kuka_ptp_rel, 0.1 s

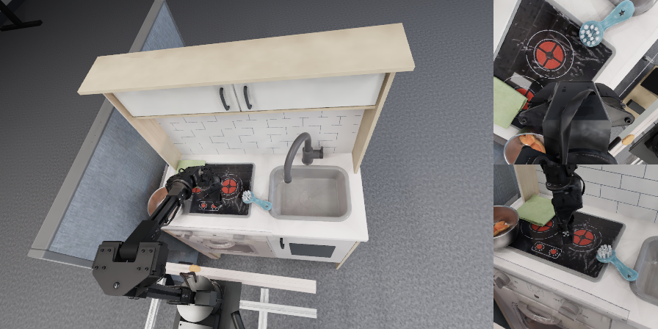R joints 5 2 34 -4 52 59, 267 9 86, 4 -3 -100, -80 -60 -2, 52. Camera 9 -250 746, 47 24 -85, 14 -97 -19

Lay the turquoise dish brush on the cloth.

PTP_REL {A1 -2.28, A2 0.30, A3 -0.40, A4 -0.01, A5 0.23, A6 2.17}
